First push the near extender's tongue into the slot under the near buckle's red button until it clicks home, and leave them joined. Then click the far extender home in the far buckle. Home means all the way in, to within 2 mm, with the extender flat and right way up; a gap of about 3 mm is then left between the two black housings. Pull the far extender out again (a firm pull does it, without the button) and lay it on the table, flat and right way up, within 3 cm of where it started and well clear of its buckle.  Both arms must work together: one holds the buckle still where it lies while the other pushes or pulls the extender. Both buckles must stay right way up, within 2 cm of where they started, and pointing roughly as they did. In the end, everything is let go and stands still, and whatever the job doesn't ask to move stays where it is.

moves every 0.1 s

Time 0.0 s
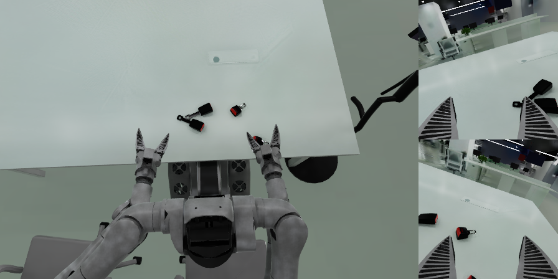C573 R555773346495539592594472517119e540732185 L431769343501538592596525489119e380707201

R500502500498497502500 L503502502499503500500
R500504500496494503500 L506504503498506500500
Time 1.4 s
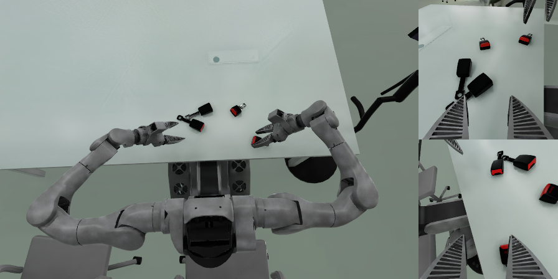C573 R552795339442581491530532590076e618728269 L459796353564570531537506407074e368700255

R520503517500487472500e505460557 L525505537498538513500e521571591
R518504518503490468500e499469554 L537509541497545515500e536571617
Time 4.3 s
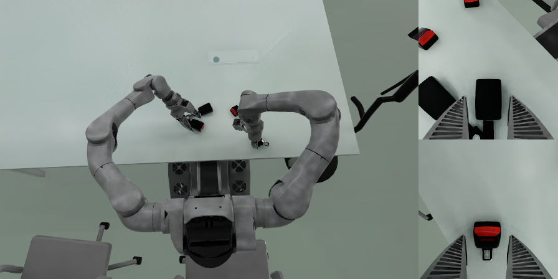C573 R559815344526596494528498596076e589687326 L477817370544587478455500411074e401704320

R498508500 L501507499
R498504500e494490503 L500505498e505497503
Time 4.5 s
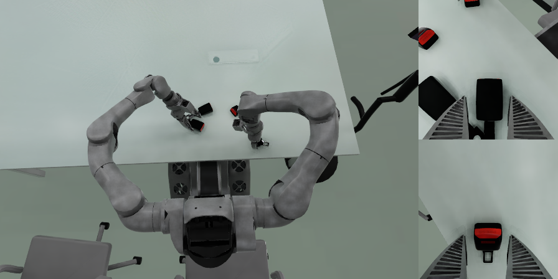C573 R559816344526596494528499596076e589688326 L478817370544587478455500411074e402704320

R498503501e494489503 L500503498e505496503
R495499506 L501497503
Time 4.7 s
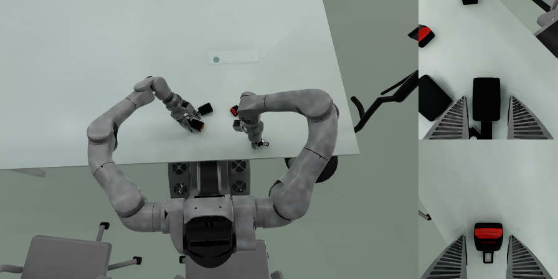C573 R560817344527596494528499596076e587686326 L477819369543587478455499411074e402703321

R497499502 L502498502
R498500501
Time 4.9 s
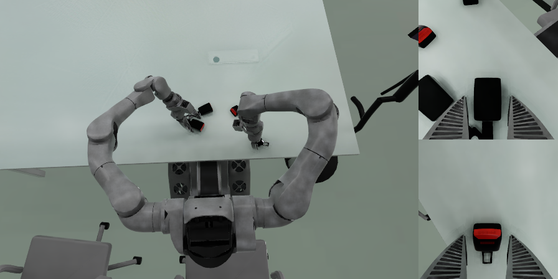C573 R559817344526596494528498596076e587685326 L477818369543587478455500411074e403703321

R498500500
R498501499
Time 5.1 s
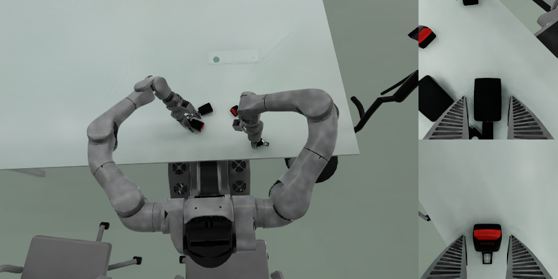C573 R559817344526596494528498596076e587685326 L477818369543587478455500411074e403703321

hold
hold
hold
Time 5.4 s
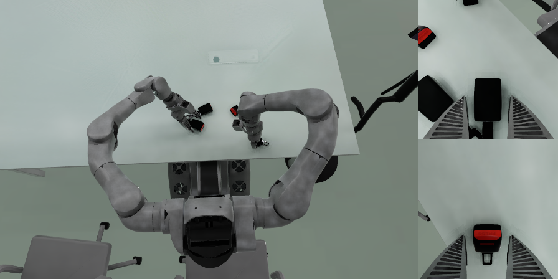C573 R559817344526596494528498596076e587685326 L478818369543587478455500411074e403703321

R500500500499501500460 L500500500500500501460
R500500500499501500460 L500500500500500501460
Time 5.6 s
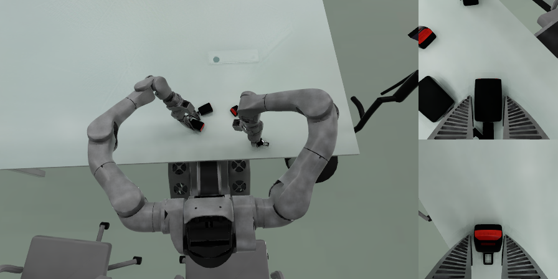C573 R559817344526596493529499596053e587685326 L478818370543587478455500411052e403703321

R500500501500500500460 L499500500500500500460
R500500500500500500460 L499500499500500500460
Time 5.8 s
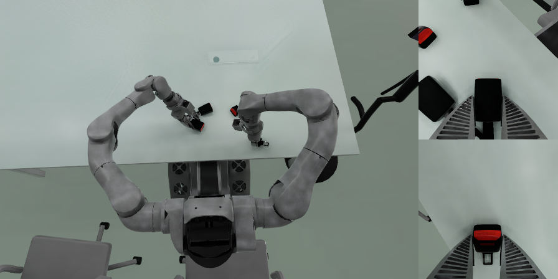C573 R559817344526596493529499596049e587685327 L478818370543587478455500411048e403703321

R500500500500500500460 L500500499500501500460
R500500501500500500460 L500500499500501500460
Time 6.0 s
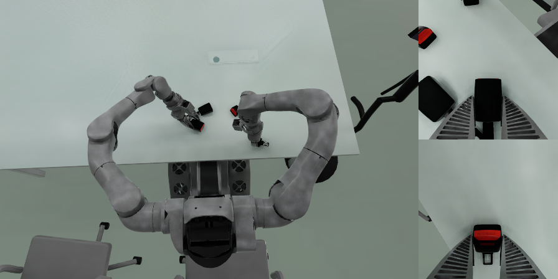C573 R559817344526596493529499596049e587685327 L478818370543587478455500411048e403703321

hold
hold
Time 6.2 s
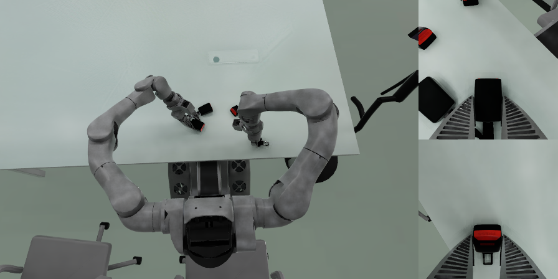C573 R559817344526596493529499596049e587685327 L478818369543587478454500411048e403703321

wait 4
R499498500500499500490
R499495500500497500490
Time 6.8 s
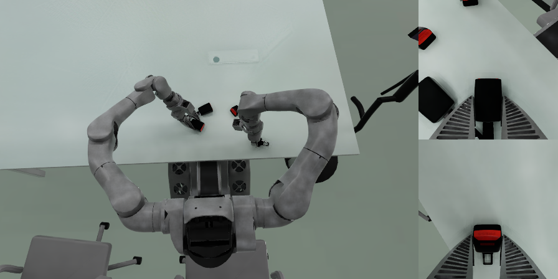C573 R559817344526596493528499596049e587685327 L478818369543587478454500411048e403703321

R493490501500488500490e491478502
R488485503500481500490e486470503
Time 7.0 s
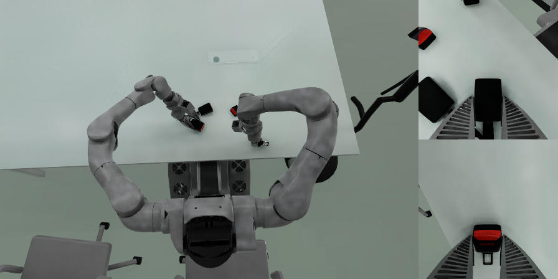C573 R559816344526596494522500598049e586683327 L478818369543587478454500411048e403703321

R479483508501470501490
R476485508501462501490
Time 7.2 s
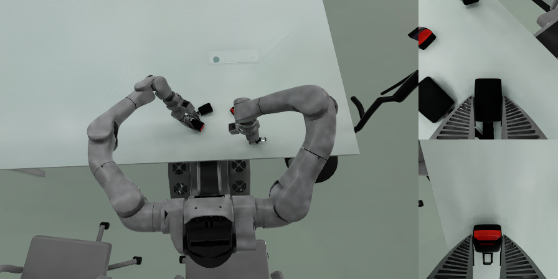C573 R555812347526596501502499600049e583677327 L478818369543587478454500411048e403703321

R473490503500458500490
R472494503500457500490
